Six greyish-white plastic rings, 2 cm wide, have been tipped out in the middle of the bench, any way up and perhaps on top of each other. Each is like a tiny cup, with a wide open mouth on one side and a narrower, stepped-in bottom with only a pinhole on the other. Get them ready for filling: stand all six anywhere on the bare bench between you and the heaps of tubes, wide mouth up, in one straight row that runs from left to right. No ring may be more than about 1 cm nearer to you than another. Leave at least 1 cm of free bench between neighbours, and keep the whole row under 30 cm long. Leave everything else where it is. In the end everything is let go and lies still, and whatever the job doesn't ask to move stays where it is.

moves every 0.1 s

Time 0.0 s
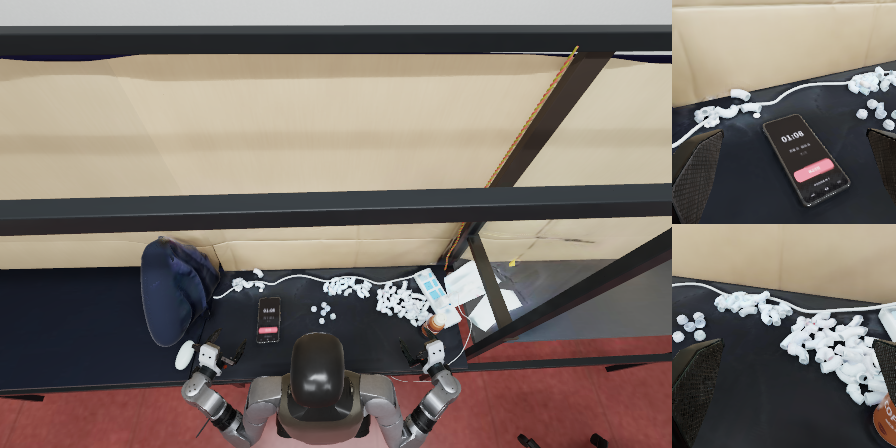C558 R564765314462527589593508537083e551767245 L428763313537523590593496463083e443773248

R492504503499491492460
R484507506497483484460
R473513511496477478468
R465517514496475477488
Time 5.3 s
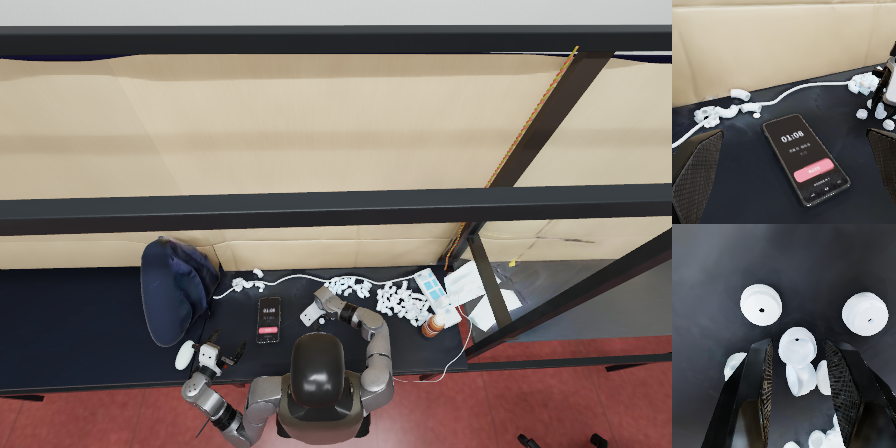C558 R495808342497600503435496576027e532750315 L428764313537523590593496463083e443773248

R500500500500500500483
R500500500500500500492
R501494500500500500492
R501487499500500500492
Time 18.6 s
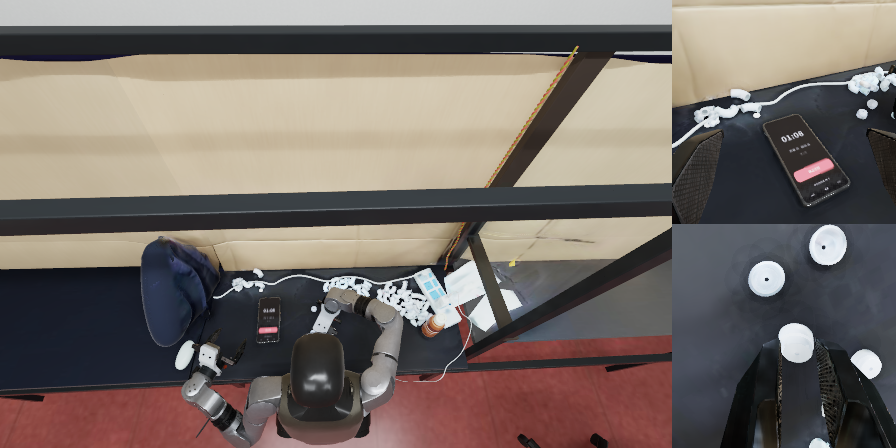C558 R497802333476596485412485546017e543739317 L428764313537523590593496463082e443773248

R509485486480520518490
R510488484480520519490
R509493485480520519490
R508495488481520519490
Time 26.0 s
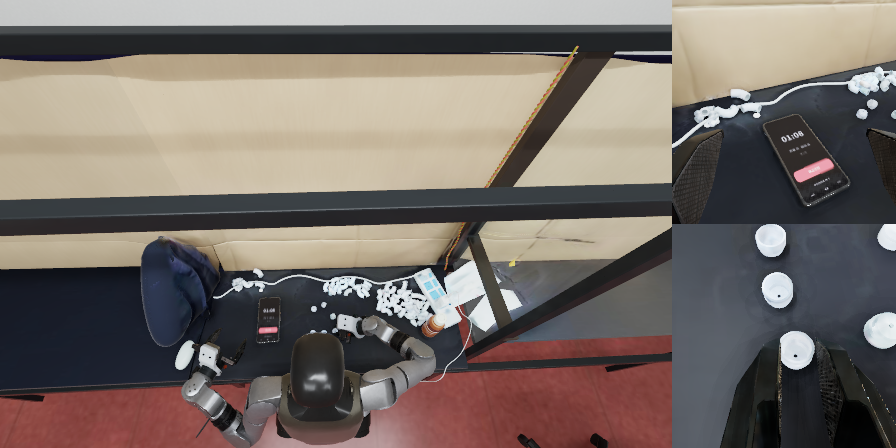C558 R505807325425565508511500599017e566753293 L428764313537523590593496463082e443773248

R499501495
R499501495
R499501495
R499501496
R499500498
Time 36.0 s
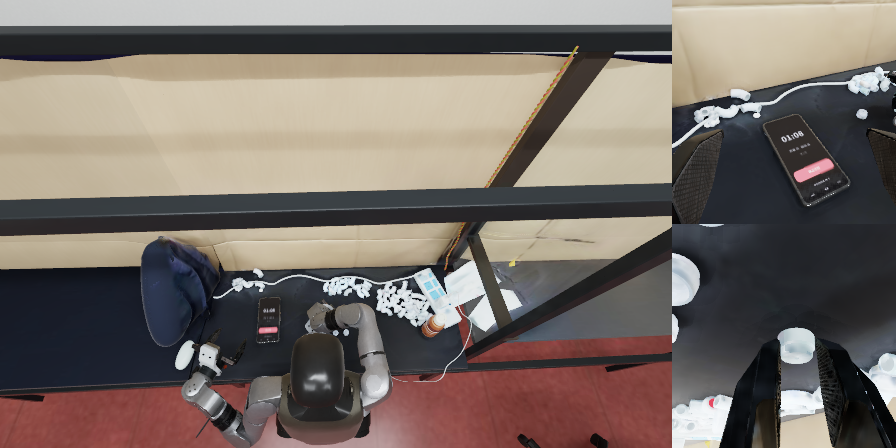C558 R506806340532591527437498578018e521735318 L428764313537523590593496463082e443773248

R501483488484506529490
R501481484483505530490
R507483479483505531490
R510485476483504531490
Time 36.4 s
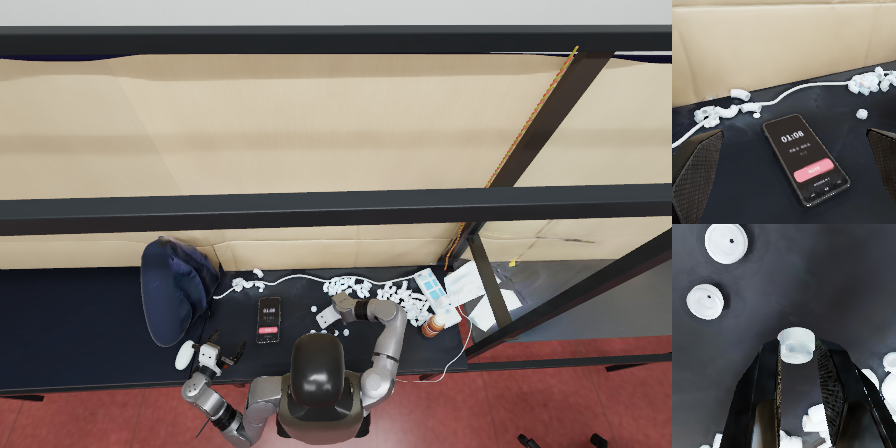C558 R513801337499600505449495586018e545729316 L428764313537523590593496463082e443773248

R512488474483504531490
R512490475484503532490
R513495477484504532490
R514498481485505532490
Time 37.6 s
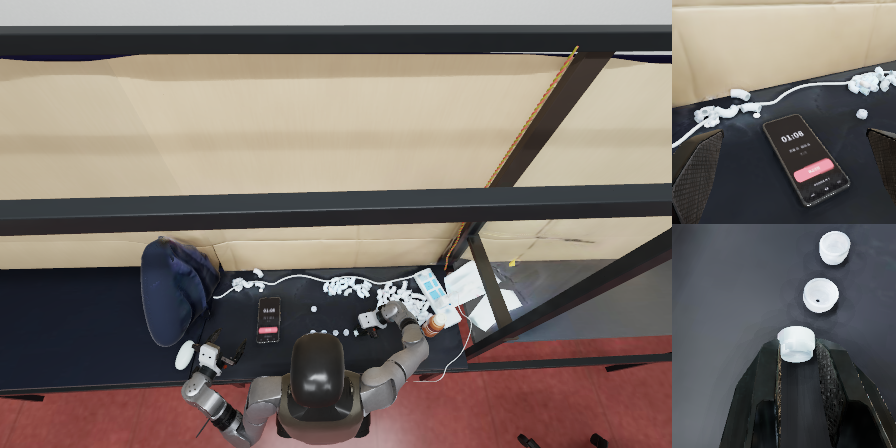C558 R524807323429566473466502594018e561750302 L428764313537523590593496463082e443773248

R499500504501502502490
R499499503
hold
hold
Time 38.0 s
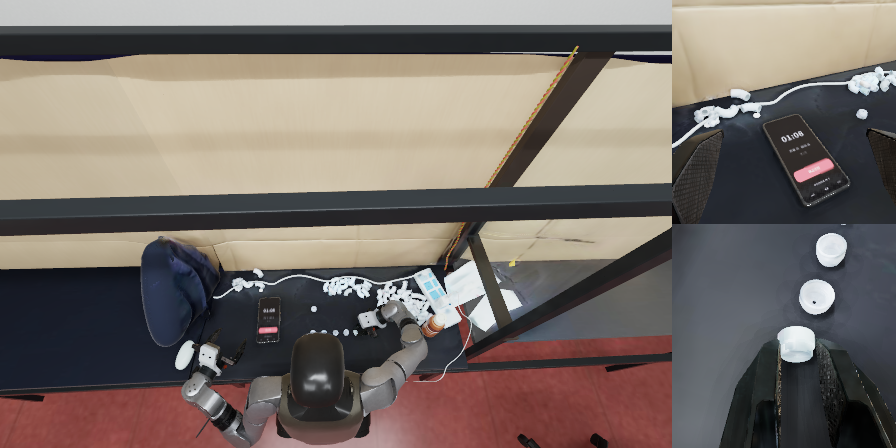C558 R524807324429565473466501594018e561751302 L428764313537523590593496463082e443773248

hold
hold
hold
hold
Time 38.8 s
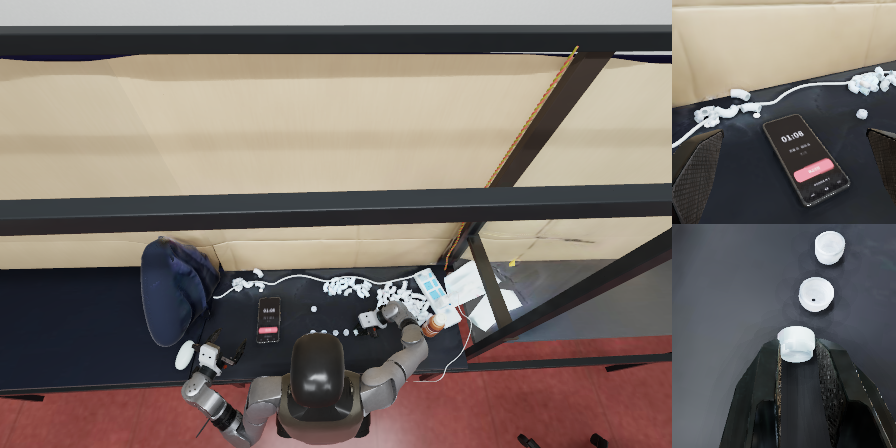C558 R524807324428565474467502595018e561751302 L428764313537523590593496463082e443773248

R500500501500500500521
R499499501500500500521
R499499501500500500515
hold
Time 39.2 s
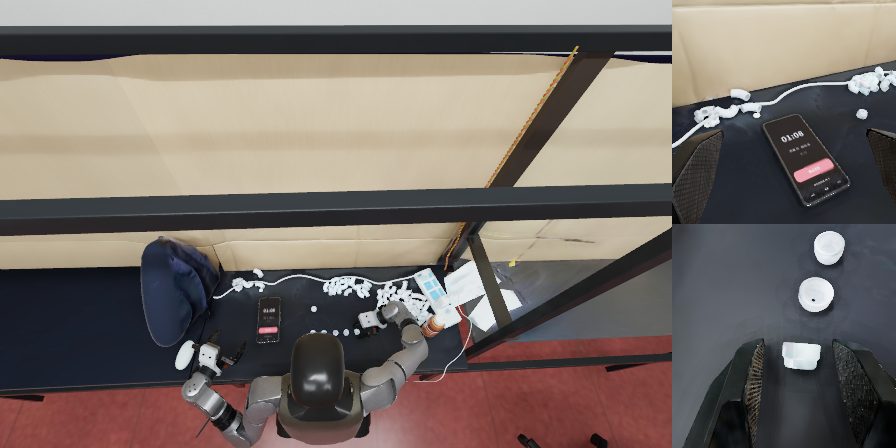C558 R524807324428565474468502595037e561749302 L428764313537523590593496463082e443773248

R500498501504500490518
R501497501508500479518
R503499496509499470510
R500503491507498468500
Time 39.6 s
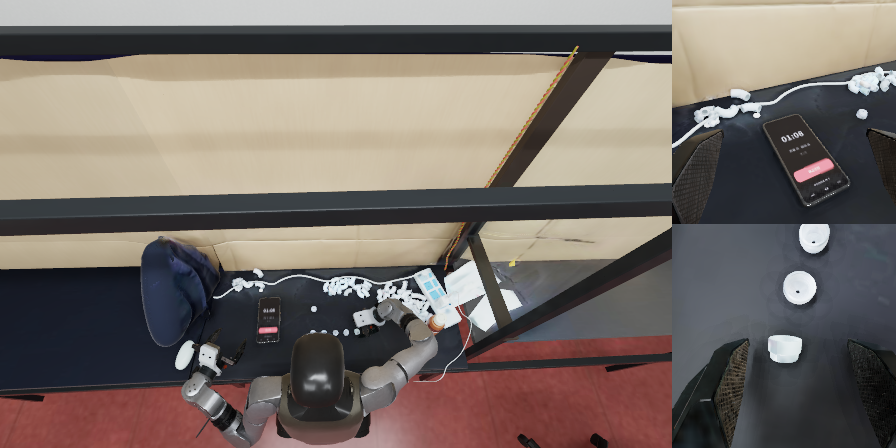C558 R524805326445581483469499595054e565739302 L428764313537523590593496463082e443773248

R504501494508499467500
R508498498509499467500
R509500498509500467500
R507502498510500467500
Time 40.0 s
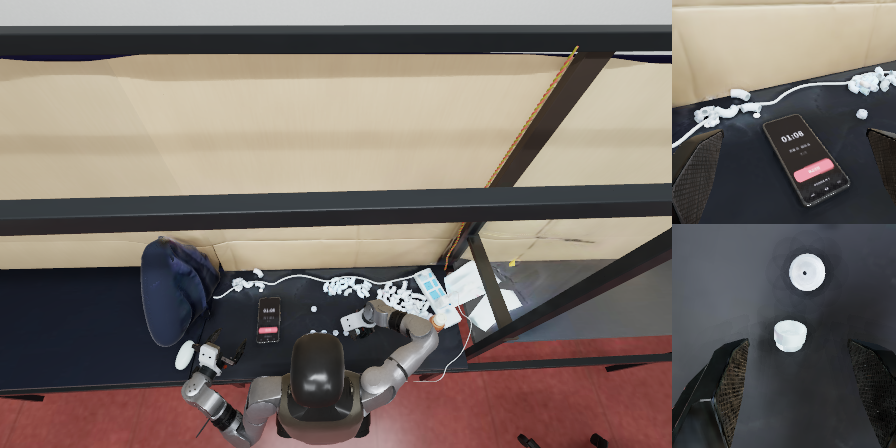C558 R525804325478597492469501595054e562732306 L428764313537523590593496463082e443773248

R505506498510499467500e473508524
R507507500511500466500e465516525
R506508505510501478500
R505507507507501489500
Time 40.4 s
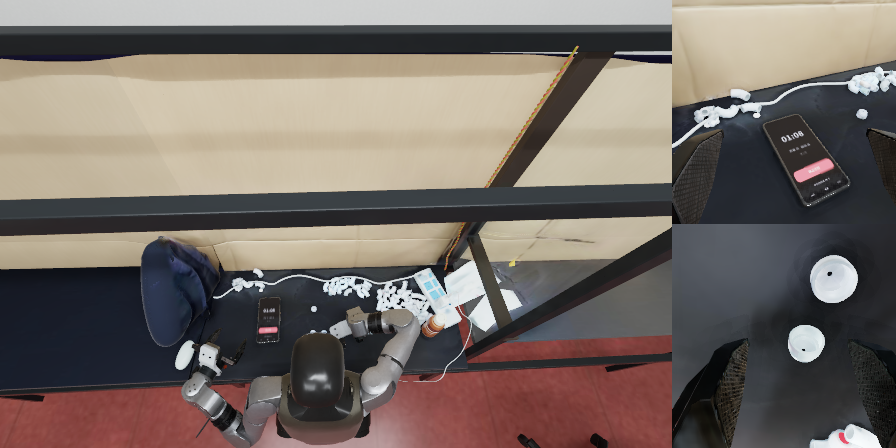C558 R527807324511599500468503595054e553735313 L428764313537523590593496463082e443773248

R503506505504501497483
R496506501503499500483
R496503500502498500490
R496501502
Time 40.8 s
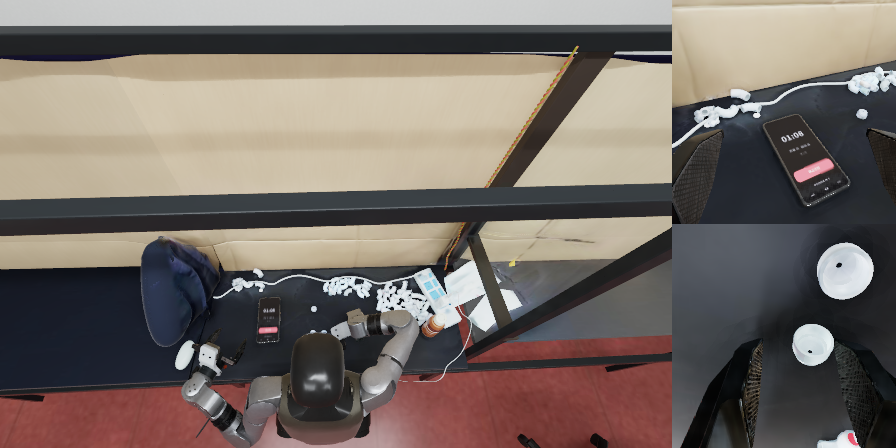C558 R527809323513599501470503595038e552737313 L428764313537523590593496463082e443773248

R495499503502498501500
R496499504502498501500
R496499504502498500500
R497499503
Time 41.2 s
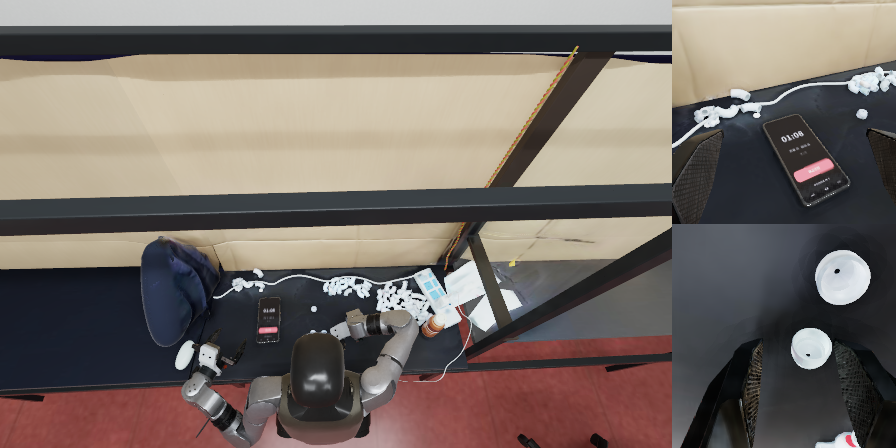C558 R527809323512599501469503595038e552737313 L428764313537523590593496463082e443773248

R498499503
R499499502
hold
hold
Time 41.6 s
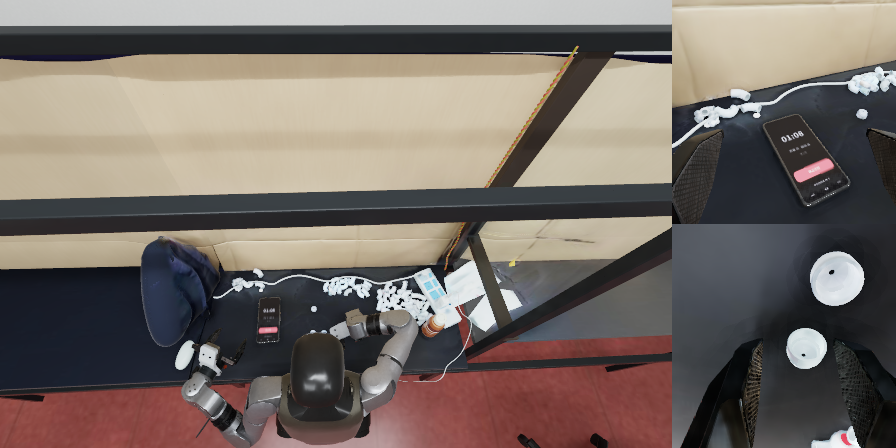C558 R526808324513599503468502595038e552738313 L428764313537523590593496463082e443773248

R499499501500500501472
R499500500500500501472
R499500500500500501483
R501500500500500500492
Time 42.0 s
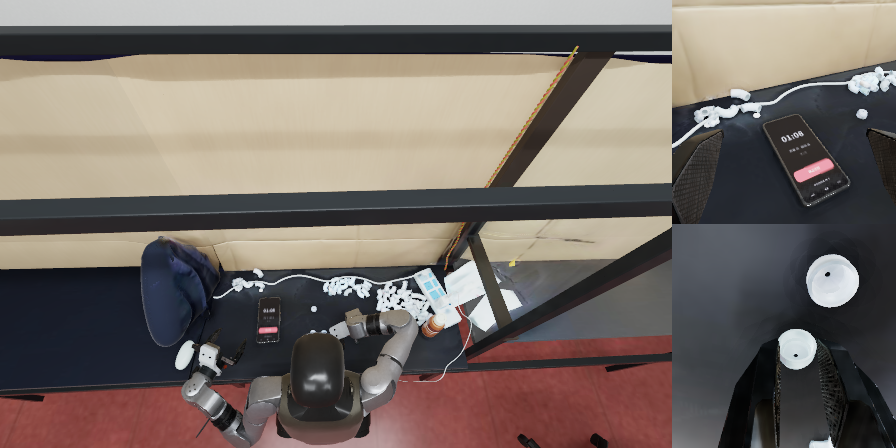C558 R526808324512599503468501595018e552738313 L428764313537523590593496463082e443773248

R501498500499501504492
R500496500498502508492
R498494499496503517490
R495493497494504525490
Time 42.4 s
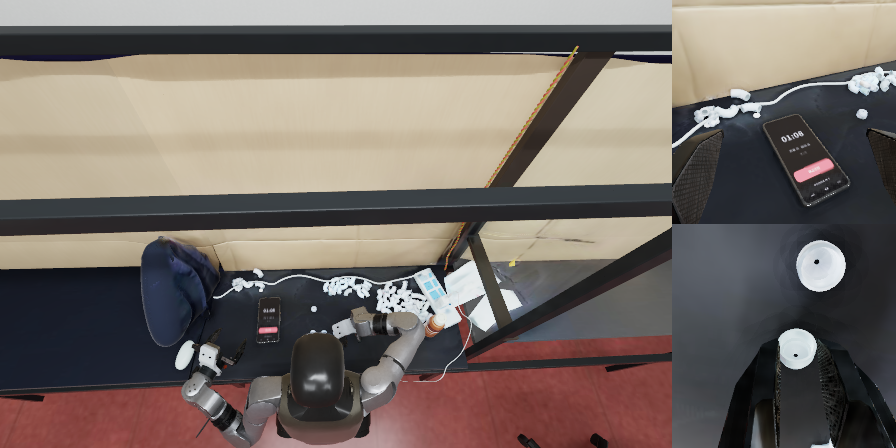C558 R527807325504600502470499595018e556736311 L428764313537523590593496463082e443773248

R494491497493505530490
R491488498493504532490
R491488500494504532490
R492489502494504532490
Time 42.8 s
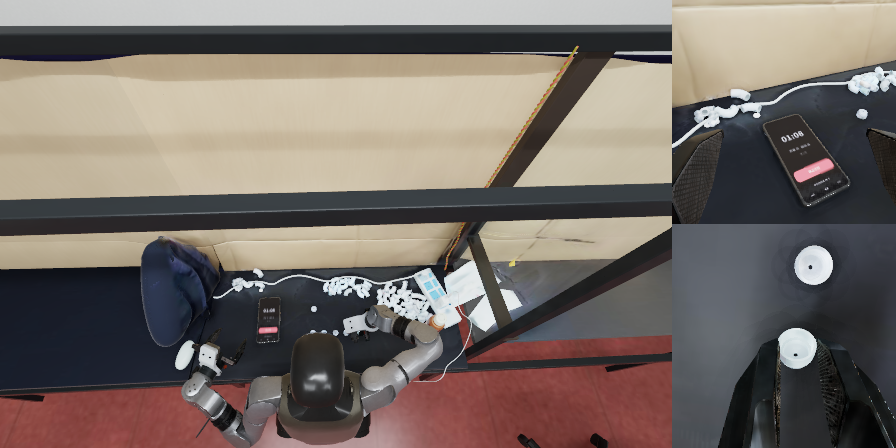C558 R526804324466594494479498598018e567735300 L428764313537523590593496463082e443773248

R493496503494505532490
R494501504494506533490
R496503505495507532490
R495501506495507533490
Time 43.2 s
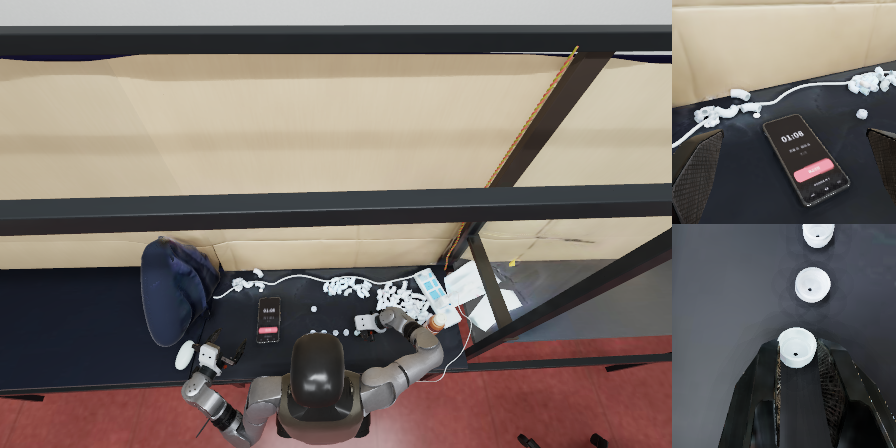C558 R525807323435575488485502599018e569742297 L428764313537523590593496463082e443773248

R498501508498505522490e493530495
R501502509501504511490
R503502507502503503490
R501503502
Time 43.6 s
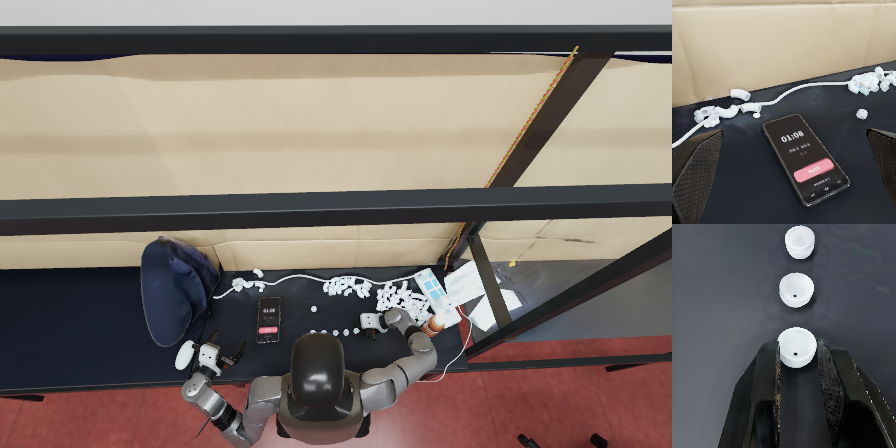C558 R524808325424565491488500599018e566749296 L428764313537523590593496463082e443773248

R501503499
hold
hold
hold
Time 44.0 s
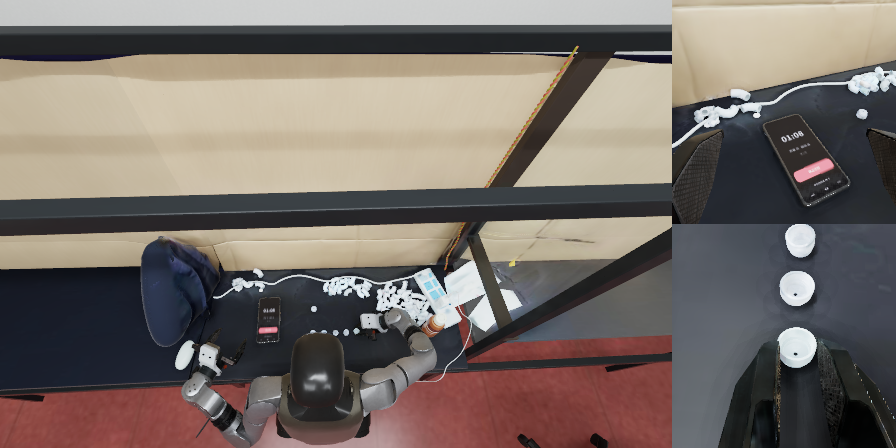C558 R524808325424565491488500599018e566750296 L428764313537523590593496463082e443773248

R500501499499501500520
R500500499499501500520
R500500499499501500515
hold
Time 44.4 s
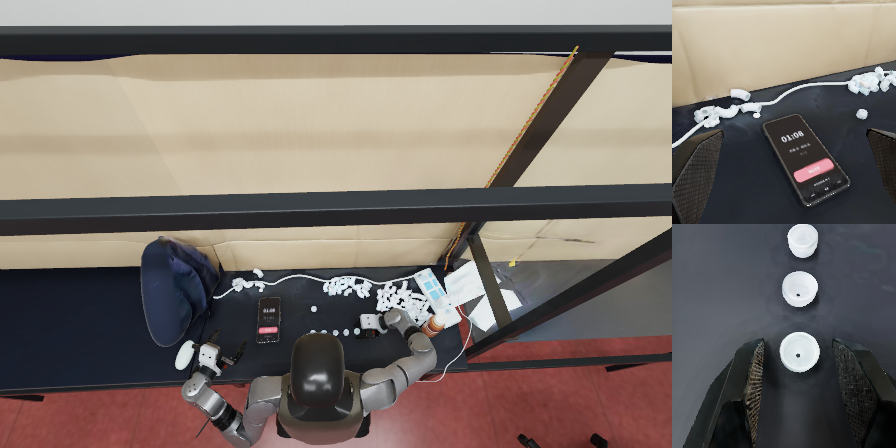C558 R524808324424565490488501599037e566749296 L428764313537523590593496463082e443773248

R500491503
R498483507
R480474518500503501500
R462471527500506502500
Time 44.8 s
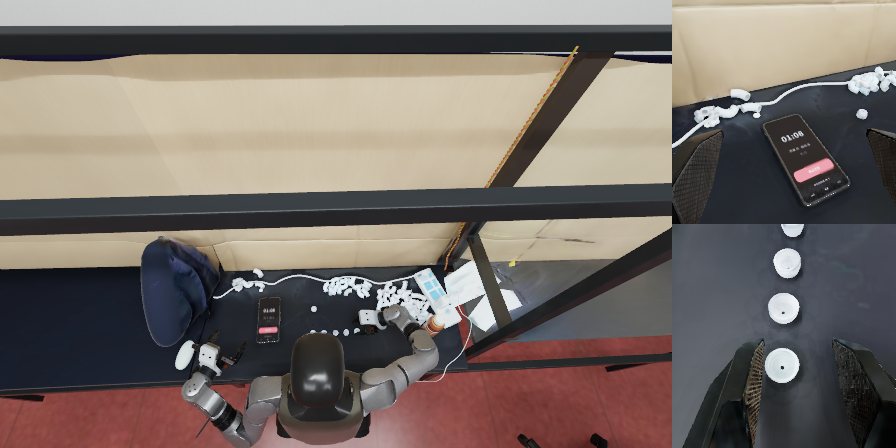C558 R521803328424564492490501599037e566747297 L428764313537523590593496463082e443773248

R446476533499511503500
R439483536499516504500
R436494535499518505500
R439501536499519504500
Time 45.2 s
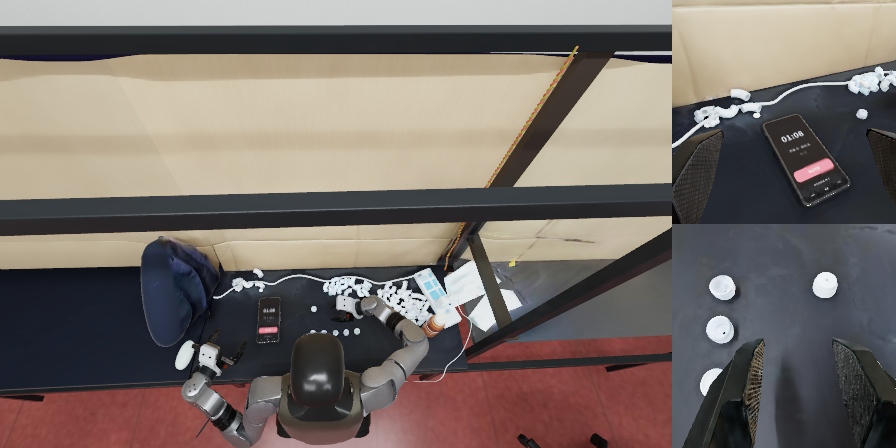C558 R499799339421561504507503600037e559748304 L428764313537523590593496463082e443773248

R452510528500513503500e465524515
R467516523501507501500e467523509
R483517517503503500500
R490515512503501499500
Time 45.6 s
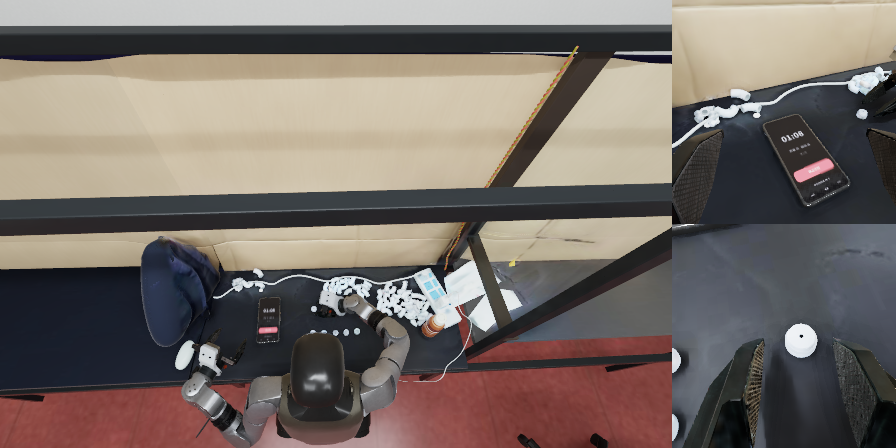C558 R488805345421560511516504599037e549755308 L428764313537523590593496463082e443773248

R494511507
R492508504
R494505502
R494503500
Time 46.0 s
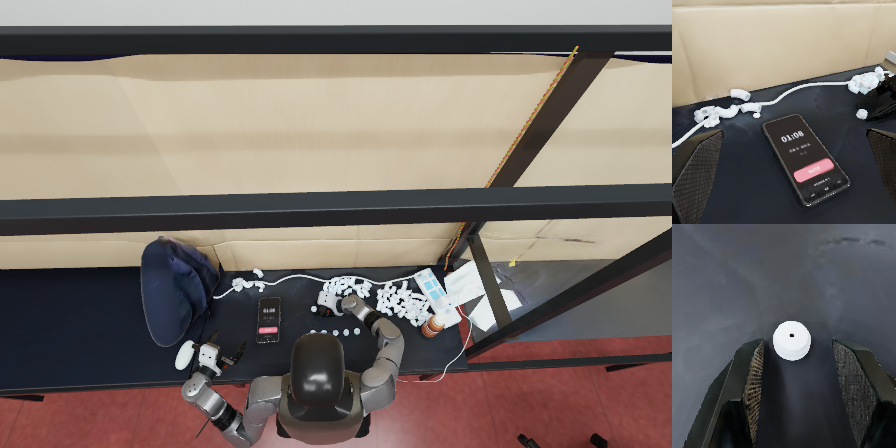C558 R486808346421560512518503598037e545757308 L428764313537523590593496463082e443773248

R496501500
R496500499
R497500499
R497500498
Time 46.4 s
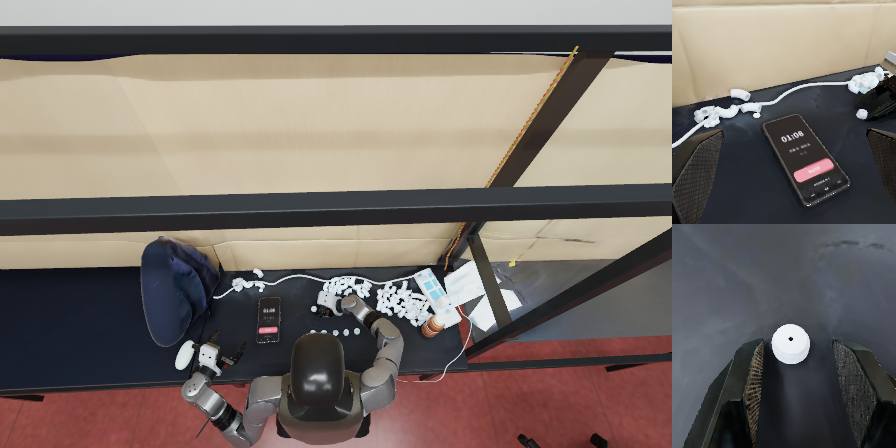C558 R486809346420559513517502598037e545758308 L428764313537523590593496463082e443773248

R497500498
R497500498
R498500499
hold
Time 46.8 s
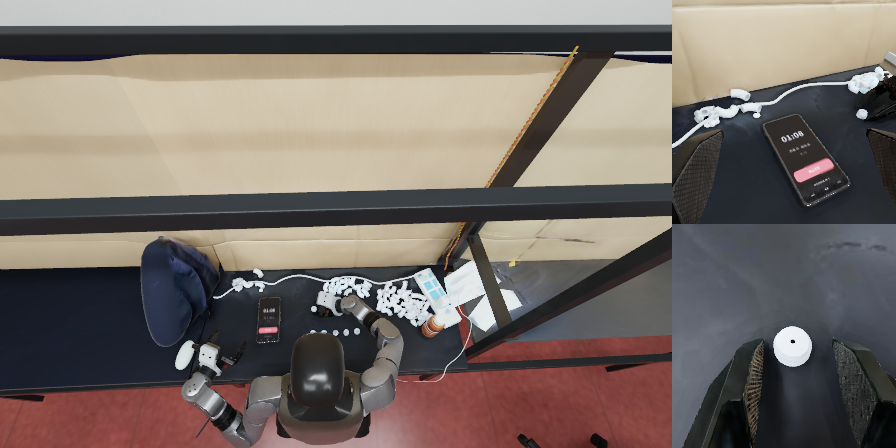C558 R485809346420559512517502599037e545758308 L428764313537523590593496463082e443773248

hold
hold
hold
R500500500500500500472
